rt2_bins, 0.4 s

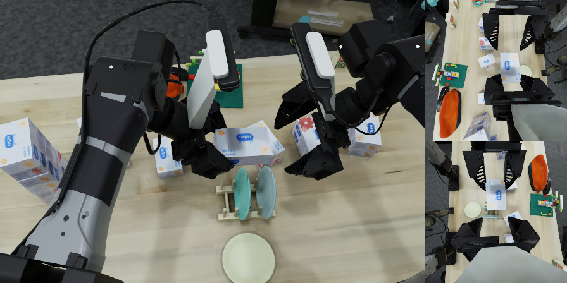R 299 -71 227, -1 65 -76, 100 1 -1, 84. L 303 31 237, -1 -67 -74, -100 -1 3, 55. Camera 19 90 768, 49 -5 -87, -11 -99 0

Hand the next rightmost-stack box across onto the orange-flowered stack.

0 128 138 126 126 127 130 27 129 127 127 128 129 128 141
